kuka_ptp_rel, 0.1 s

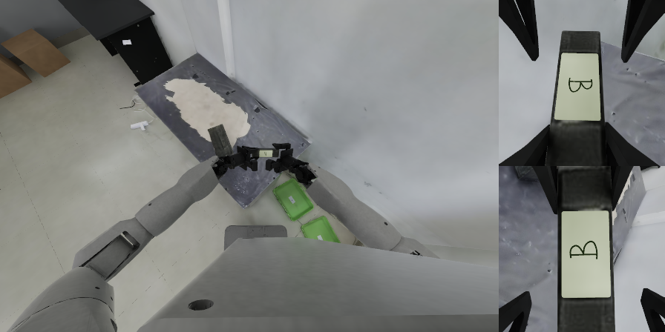R joints 1 -36 38 107 42 -15 24, 499 -66 940, 67 47 -57, 65 -1 76, 89. L joints 10 39 -47 -96 -26 -11 16, 502 19 938, 47 -80 -38, -64 -1 -77, 41. Torso joints -135. Base. Camera 160 60 1636, 37 -1 -93, -1 -100 1

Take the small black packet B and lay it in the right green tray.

R: PTP_REL {A1 -0.16, A2 0.18, A3 0.09, A4 -0.30, A5 0.08, A6 0.01, A7 -0.02}
R: GRIP(89.2)
L: PTP_REL {A1 0.00, A2 0.06, A3 0.00, A4 0.00, A5 0.00, A6 -0.02, A7 0.00}
L: GRIP(0.0)
